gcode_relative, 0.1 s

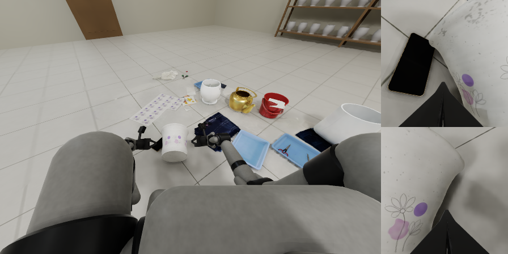R 553 50 95, 40 70 -60, 45 -72 -54, 0. L 538 295 97, 51 -63 -59, -37 -77 51, 0. Base. Camera 63 61 742, 69 0 -72, 0 -100 0

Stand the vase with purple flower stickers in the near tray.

T1 G91 G1 X4.9 Y0.0 Z-1.3 A-0.4 B-0.3 C-0.1 S0.0
T2 G91 G1 X4.9 Y2.0 Z-0.9 A0.8 B-0.2 C0.5 S0.0
